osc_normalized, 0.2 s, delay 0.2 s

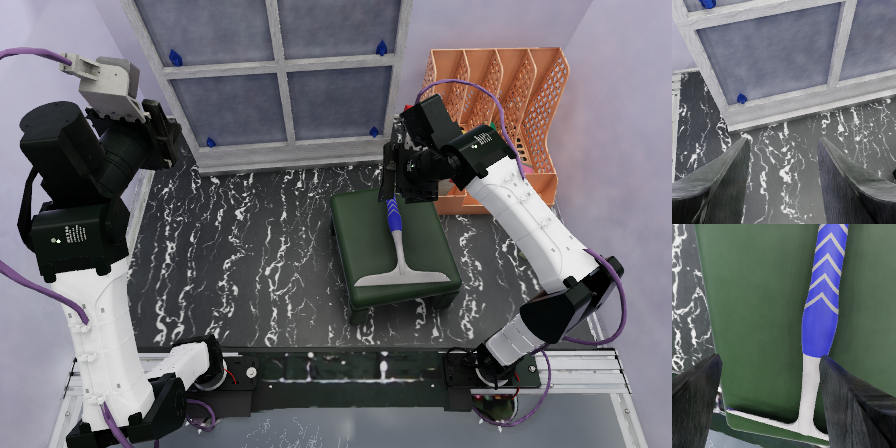R 289 -88 266, 45 30 -84, 9 -95 -29, 55. L 284 294 474, 97 -15 -17, -16 -99 -3, 37. Camera -161 32 936, 50 0 -87, -1 -100 0

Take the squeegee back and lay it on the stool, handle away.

done
